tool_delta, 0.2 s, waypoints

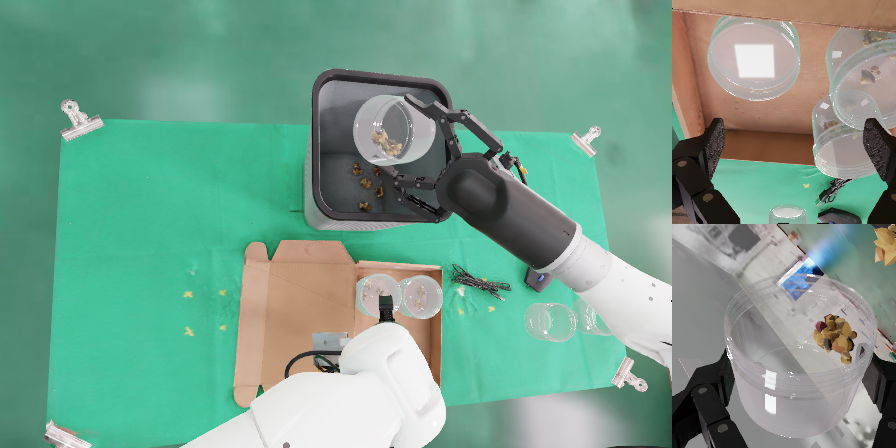R 160 453 202, -81 9 58, -33 74 -59, 79. L 254 744 -66, 32 95 0, -4 1 100, 92. Camera 850, 21 96 18, 98 -21 0

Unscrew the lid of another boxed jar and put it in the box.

R500498499501500532482 L498524497495498488505
